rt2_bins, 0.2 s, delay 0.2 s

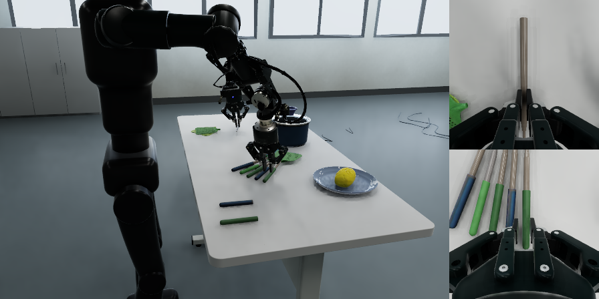R 425 -157 37, 18 24 -95, 80 -60 0, 20. L 446 367 32, 17 6 -98, 94 -32 14, 9. Camera 69 -1220 509, 18 92 -35, 98 -19 0

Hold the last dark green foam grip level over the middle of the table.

0 120 115 135 128 128 115 158 126 124 132 127 129 141 255
